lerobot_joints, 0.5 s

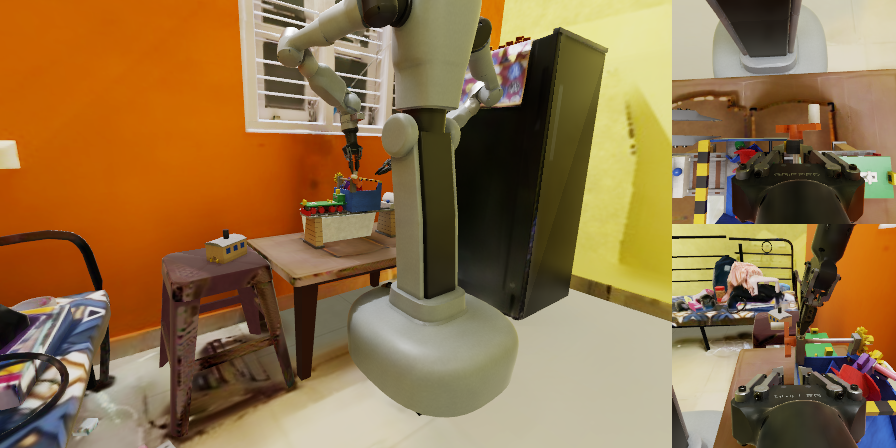R joints -37 34 -53 90 32 20 -33, 286 -49 326, 4 91 -42, 100 -5 -1, 20. L joints -8 -63 82 -95 11 -20 68, 317 59 332, -24 2 -97, 5 100 1, 21. Camera -814 885 450, 81 -53 -25, -54 -84 1
{"right_j1.pos": -36.9, "right_j2.pos": 34.3, "right_j3.pos": -52.8, "right_j4.pos": 89.7, "right_j5.pos": 31.9, "right_j6.pos": 20.2, "right_j7.pos": -32.8, "right_grip.pos": 20, "left_j1.pos": -7.7, "left_j2.pos": -62.8, "left_j3.pos": 81.7, "left_j4.pos": -94.6, "left_j5.pos": 11.0, "left_j6.pos": -20.1, "left_j7.pos": 68.1, "left_grip.pos": 20}

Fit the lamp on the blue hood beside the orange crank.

{"right_j1.pos": -36.9, "right_j2.pos": 34.3, "right_j3.pos": -52.8, "right_j4.pos": 89.7, "right_j5.pos": 31.9, "right_j6.pos": 20.2, "right_j7.pos": -32.8, "right_grip.pos": 20, "left_j1.pos": -8.4, "left_j2.pos": -63.8, "left_j3.pos": 84.1, "left_j4.pos": -93.5, "left_j5.pos": 10.9, "left_j6.pos": -20.1, "left_j7.pos": 65.9, "left_grip.pos": 0}
